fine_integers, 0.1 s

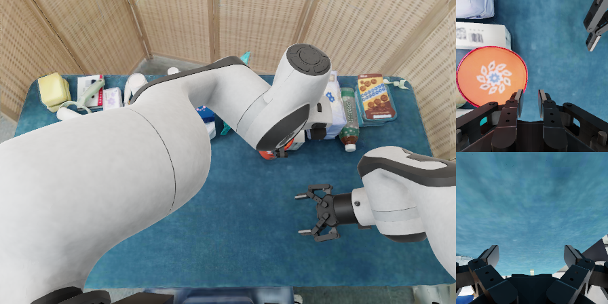R 350 -204 74, -7 73 -68, -100 -8 1, 85. L 510 -116 178, 0 -3 -100, -100 -7 0, 21. Camera 222 1 828, 37 1 -93, 8 -100 2
34977,-20432,7399,-18218,16818,7995,8492,50980,-11554,17809,22838,-21244,357,2107

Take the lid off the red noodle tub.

35269,-20425,7201,-18128,16621,8057,8493,52047,-12514,16813,23254,-21122,-36,2082
